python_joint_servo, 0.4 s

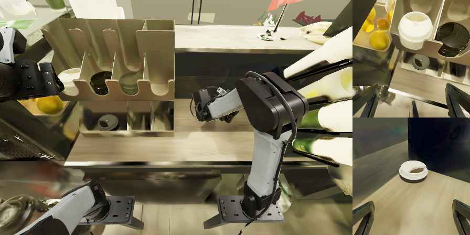R joints 21 115 55 10 73 47, 417 -260 76, 52 -82 -23, -84 -54 3, 98. L joints 30 57 91 -81 10 11, 197 331 347, 67 19 -72, 27 -96 0, 85. Camera -79 13 568, 65 -2 -76, -1 -100 2
right.servo_j([0.369, 2.003, 0.957, 0.169, 1.271, 0.824])
right.gripper.move(0.098)
left.servo_j([0.521, 1.002, 1.594, -1.411, 0.173, 0.185])
left.gripper.move(0.085)

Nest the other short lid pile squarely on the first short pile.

right.servo_j([0.104, 2.165, 1.262, 0.108, 1.116, 0.693])
left.gripper.move(0.087)
